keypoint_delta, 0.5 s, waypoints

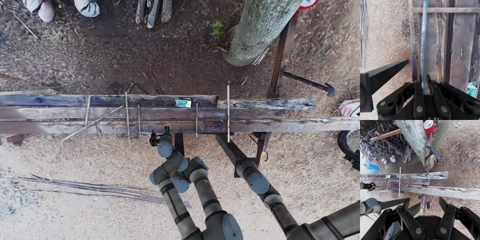R 828 747 -326, -38 87 31, 93 36 12, 88. L -76 1107 -327, -1 100 0, 0 0 100, 19. Camera 1147, 1 98 -21, 100 -1 0

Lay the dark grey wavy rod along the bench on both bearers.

R500499500496499500505502501 L500515500501500485501500516
